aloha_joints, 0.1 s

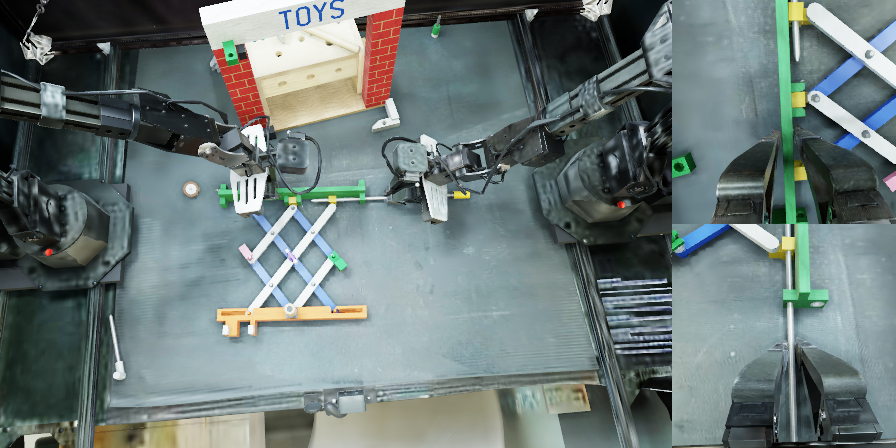R joints -5 5 59 -4 -20 2, 26 -101 17, 3 71 -70, 100 -4 1, 5. L joints 9 4 39 -8 28 18, 47 108 34, -2 -34 -94, -100 6 0, 9. Camera -290 14 818, 32 -2 -95, -8 -100 -1
[0.160, 0.064, 0.678, -0.133, 0.488, 0.312, 0.15, -0.093, 0.092, 1.027, -0.074, -0.353, 0.037, 0.09]

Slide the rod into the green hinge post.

[0.160, 0.064, 0.678, -0.133, 0.488, 0.312, 0.00, -0.090, 0.115, 0.991, -0.063, -0.350, 0.035, 0.00]
